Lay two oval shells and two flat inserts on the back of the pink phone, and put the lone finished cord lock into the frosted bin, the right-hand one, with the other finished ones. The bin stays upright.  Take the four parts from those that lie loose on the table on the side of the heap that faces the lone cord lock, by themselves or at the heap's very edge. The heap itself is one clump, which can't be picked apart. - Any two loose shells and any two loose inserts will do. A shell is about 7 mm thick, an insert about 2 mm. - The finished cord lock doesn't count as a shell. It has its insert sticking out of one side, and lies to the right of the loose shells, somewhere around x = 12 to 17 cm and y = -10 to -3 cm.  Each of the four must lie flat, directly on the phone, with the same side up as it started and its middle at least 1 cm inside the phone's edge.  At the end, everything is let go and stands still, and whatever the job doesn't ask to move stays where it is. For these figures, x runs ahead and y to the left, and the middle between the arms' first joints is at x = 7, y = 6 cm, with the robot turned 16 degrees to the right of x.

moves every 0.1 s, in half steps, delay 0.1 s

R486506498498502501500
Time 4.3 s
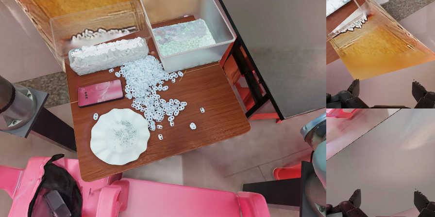C568 R658561340512588545404499528088 L387561415512589544403500525088

R473514495499506503500
R440532491497514504500
R419544488496520506500
R384558484493526508500
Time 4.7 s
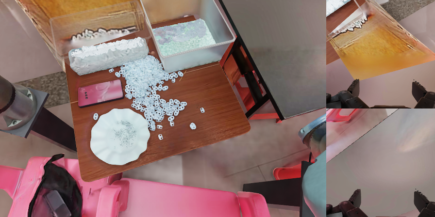C568 R654563339513589544405498531088 L387561415512589544403500525088

R372564481492530511500
R362570479490536511460
R362572479489540514460
R362572479487544515460
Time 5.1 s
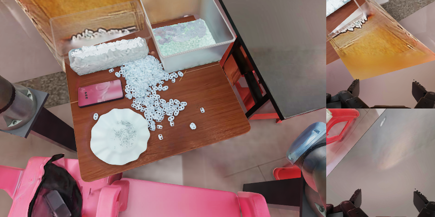C568 R631574336515592537413494548086 L387561415512589544403500525088

R362574479487546515472
R362572479487548515487
R359572478487550515500
R359572478485550516500
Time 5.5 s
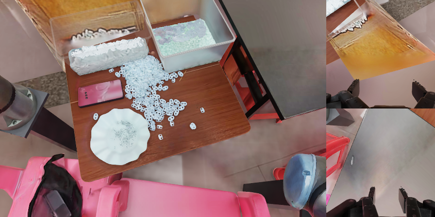C568 R603588332515596524434491574042 L387561415512589544403500525088

R361574478485550516500
R364574478487548515500
R362576479488548517500
R365580478489544514500
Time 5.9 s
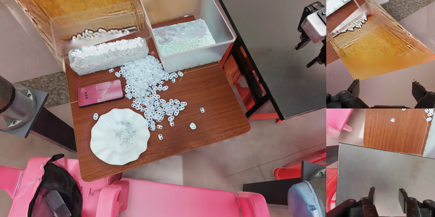C568 R578602328511599512460493592042 L387561415512589544403500525088

R367582477489542514500
R373590474490536511500
R376596472490534511500
R382604472493526508500
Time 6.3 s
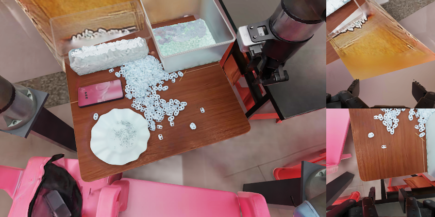C568 R554617324504600504485497599042 L387561415512589544403500525088

R386606470494522507500
R404602470495512504500
R418592472497508504500
R447568481
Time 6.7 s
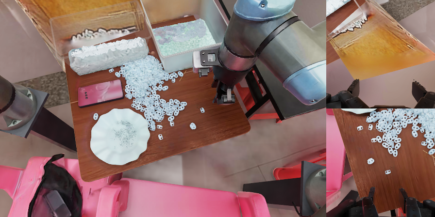C568 R534635319500600500498500600042 L387561415512589544403500525088

R462548485
R484522494
R491510495
hold
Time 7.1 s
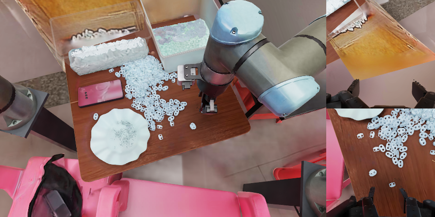C568 R528643317500600500499500600042 L387561415512589544403500525088

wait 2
R497508495499518498500
R498516490500534500500
R492538477500568500488
R489556468500590500488
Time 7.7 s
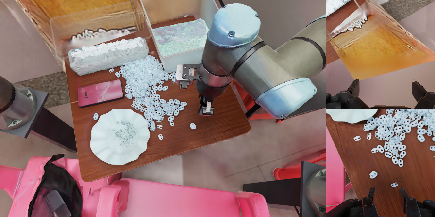C568 R527645316500600500513500599042 L387561415512589544403500525088

R485582459499610498489
R487596459500612500500
R493596470500596500500
R496586482500578500500
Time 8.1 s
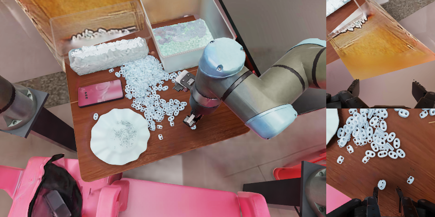C568 R525659309500600500570500571031 L387561415512589544403500525088

R498560492500542500500
R500542496500520500500
R502518499
R500508500
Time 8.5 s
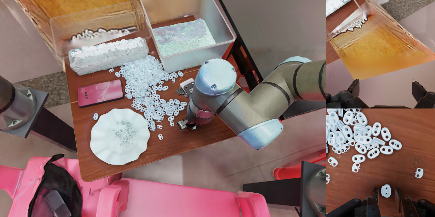C568 R524669308499600500587500550031 L387561415512589544403500525088

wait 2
R500504500
R498506501
R496508502
R498508501
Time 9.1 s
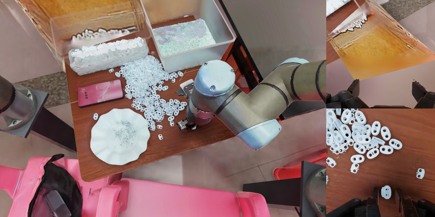C568 R524670308500600500587500550031 L387561415512589544403500525088

R498508501
R500506500
R500506500
hold
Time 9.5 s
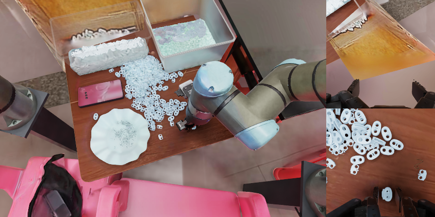C568 R524672308500600500587500550031 L387561415512589544403500525088

hold
hold
R500500500500500500470
R500500500500502500470
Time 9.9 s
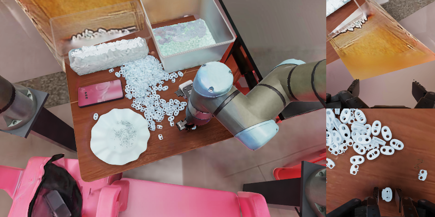C568 R524672308500600500587500550030 L387561415512589544403500525088

R500500500500502500471
R500500500500500500486
R500500500500500500486
R500500500500500500486
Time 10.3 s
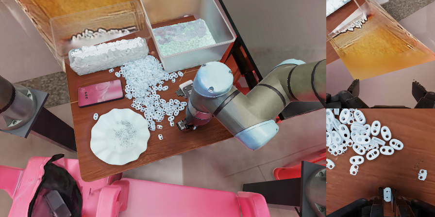C568 R524672308500600500587500549014 L387561415512589544403500525088

R500484500
R500468500
R500430513
R499404525
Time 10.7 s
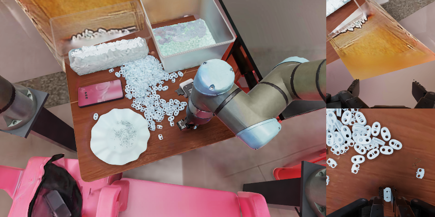C568 R524669308500600500587500549014 L387561415512589544403500525088

R498380561500502500490
R497376583500504500490
R498380612500508500490
R498386616501508502490
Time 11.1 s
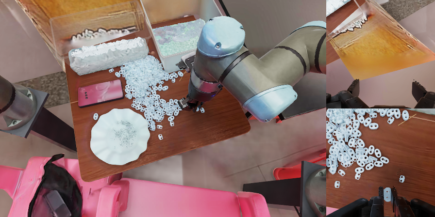C568 R524648319500600500588500547014 L387561415512589544403500525088

R497396628500510500490
R497402630500508500490
R497426643500510500490
R499446651500508500490
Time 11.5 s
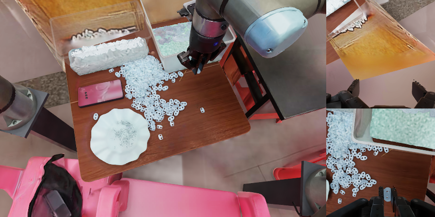C568 R523630342500600500591500542014 L387561415512589544403500525088

R498474658500510500490
R497488661500508500490
R498522654500508500490
R498544649
